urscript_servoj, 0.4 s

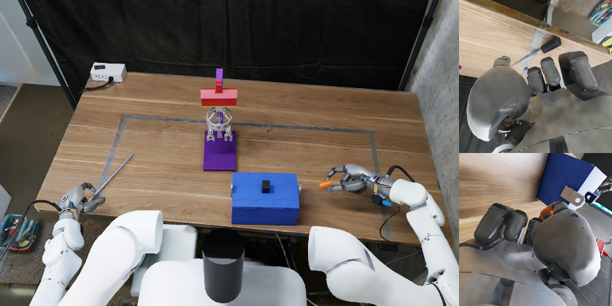R joints -84 -62 14 -94 23 18 42, 409 -288 130, -15 90 -41, -93 1 37, 25, tips 11 -142 238, 15 -180 241, 17 -136 140, 37 -141 133, 51 -143 120. L joints 115 31 -31 -119 13 10 6, 327 494 66, 49 -33 -81, 57 82 1, 38, tips -39 140 238, -38 188 240, -8 145 143, 13 145 141, 30 153 122. Camera -339 -14 1292, 59 5 -81, 9 -100 1
servoj([-1.4620, -1.0739, 0.2382, -1.6378, 0.4049, 0.3170, 0.7268]) # right
rq_move(189) # right
set_thumb([0.011, -0.142, 0.238]) # right
set_index([0.015, -0.180, 0.241]) # right
set_middle([0.017, -0.136, 0.140]) # right
set_ring([0.037, -0.141, 0.133]) # right
set_little([0.051, -0.143, 0.120]) # right
servoj([2.0155, 0.5360, -0.5324, -2.0735, 0.2293, 0.1770, 0.0971]) # left
rq_move(152) # left
set_thumb([-0.039, 0.140, 0.238]) # left
set_index([-0.038, 0.188, 0.240]) # left
set_middle([-0.008, 0.145, 0.143]) # left
set_ring([0.013, 0.145, 0.141]) # left
set_little([0.030, 0.153, 0.122]) # left

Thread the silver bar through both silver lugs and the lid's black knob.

servoj([-1.4740, -1.0481, 0.2369, -1.6284, 0.4882, 0.2874, 0.7717]) # right
rq_move(255) # right
servoj([1.9578, 0.5146, -0.5275, -1.9916, 0.2032, 0.1939, 0.1196]) # left
rq_move(156) # left
